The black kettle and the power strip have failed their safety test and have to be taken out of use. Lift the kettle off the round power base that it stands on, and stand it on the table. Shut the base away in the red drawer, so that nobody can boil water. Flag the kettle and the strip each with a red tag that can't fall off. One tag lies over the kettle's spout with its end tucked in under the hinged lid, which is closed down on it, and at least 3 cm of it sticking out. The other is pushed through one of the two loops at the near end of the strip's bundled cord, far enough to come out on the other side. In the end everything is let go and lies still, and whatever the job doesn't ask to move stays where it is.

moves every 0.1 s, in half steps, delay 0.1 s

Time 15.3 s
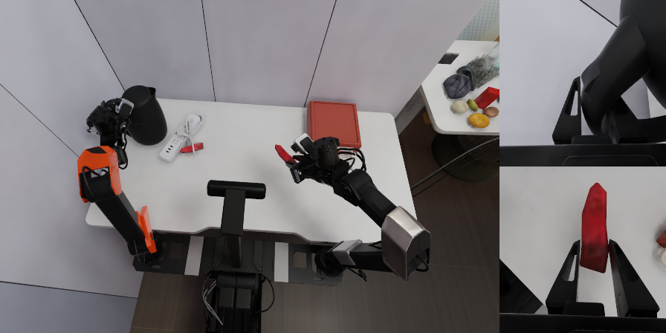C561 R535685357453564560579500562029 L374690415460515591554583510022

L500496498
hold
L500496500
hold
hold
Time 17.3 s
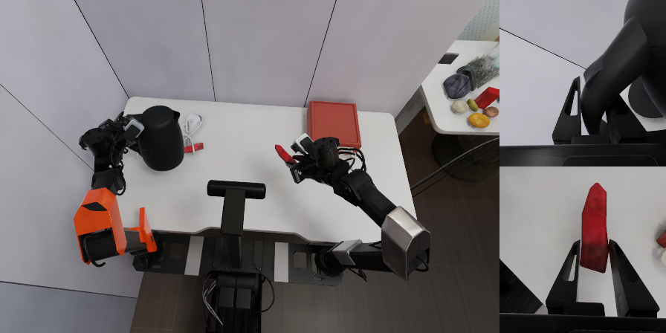C561 R535685357453564560579500562029 L409676392506516598557581483022

L631466553514542500490
L629468555514542500490
L631472555512542500490
L633474554510542498490
L633472556510542496490
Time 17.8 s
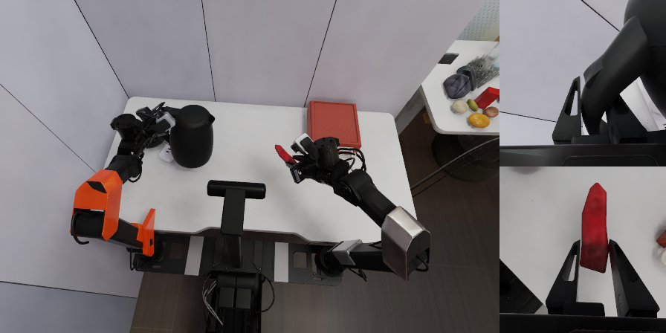C561 R535685357453564560579500562029 L443677405542516590547581464022

L633472556511542496490
L631476555511542496490
L631482553510542496490
L628500549510538496490
L624522546508536497490
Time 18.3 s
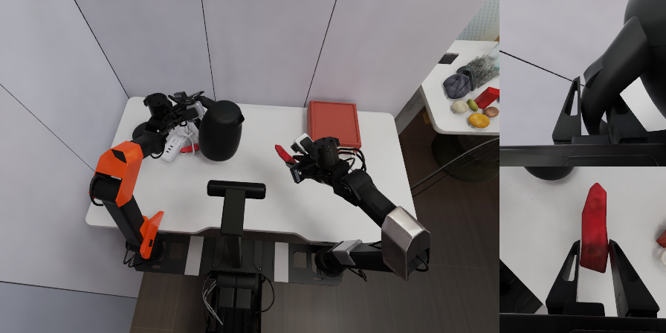C561 R535685357453564560579500562029 L473678417569514572534581452022

L607542534506532497490
L590550527505526495490
L564532517507518495490
L547510512509514494490
L525482504511510494490
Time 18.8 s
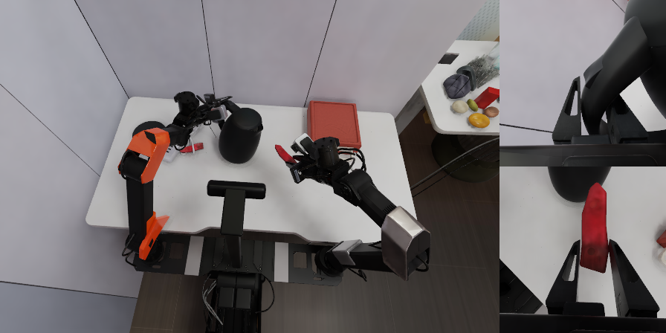C561 R535685357453564560579500562029 L489692423579514560526580447022

L514474500510506496490
L508474497508504497490
L506474497508502497490
L505474495508502497490
L505474495508502497490
L506476497508502497490
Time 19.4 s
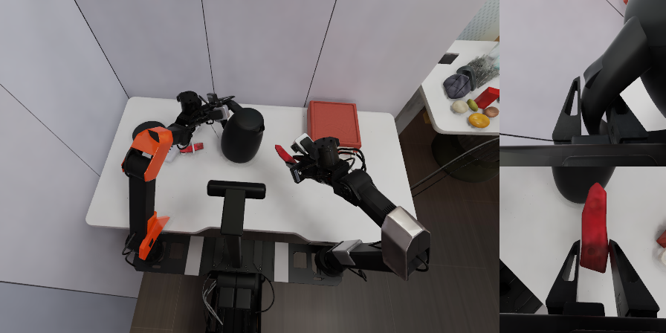C561 R535685357453564560579500562029 L490691423579514559526581447022

L504478497505502495490
L502480498506502497490
L500486498
L500490498
L498492500
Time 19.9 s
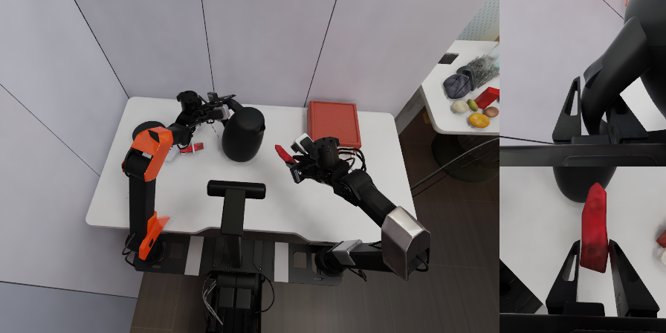C561 R535685357453564560579500562029 L491689422580511559526582449022

L500494500
hold
hold
hold
L498512500503500491490
L498524500506500485490
